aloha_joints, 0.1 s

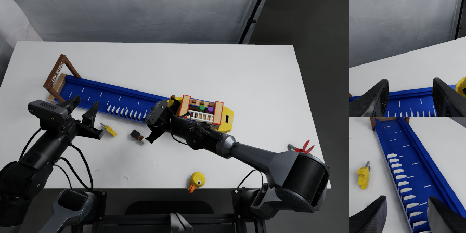R joints 70 95 -54 29 -1 -34, 277 68 178, 50 67 -55, 82 -57 5, 42. L joints -23 40 -50 3 35 2, 237 220 349, 90 -29 -33, -33 -94 -8, 46. Camera -6 2 851, 38 -2 -92, -1 -100 2
[-0.401, 0.690, -0.866, 0.047, 0.607, 0.026, 0.46, 1.215, 1.666, -0.944, 0.508, -0.016, -0.589, 0.42]

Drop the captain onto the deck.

[-0.401, 0.690, -0.866, 0.047, 0.607, 0.026, 0.46, 1.272, 1.709, -0.900, 0.423, -0.100, -0.450, 0.43]
